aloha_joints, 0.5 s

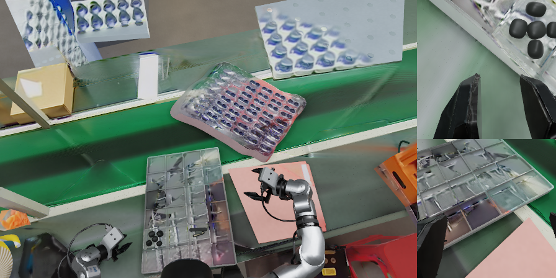R joints -57 -76 49 28 62 5 66, 346 -196 212, 37 78 -50, 90 -44 -1, 80. L joints 13 52 28 -13 -7 27 -74, 203 258 82, 40 -53 -75, -77 -63 4, 30. Camera 63 -43 1138, 45 -2 -90, -7 -100 -1
[0.221, 0.908, 0.489, -0.223, -0.126, 0.479, -1.289, 0.37, -0.996, -1.322, 0.857, 0.486, 1.084, 0.090, 1.158, 1.00]

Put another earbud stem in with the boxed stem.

[0.428, 0.967, 0.574, 0.251, -0.248, 0.159, -1.131, 0.36, -0.996, -1.322, 0.857, 0.486, 1.084, 0.090, 1.158, 1.00]
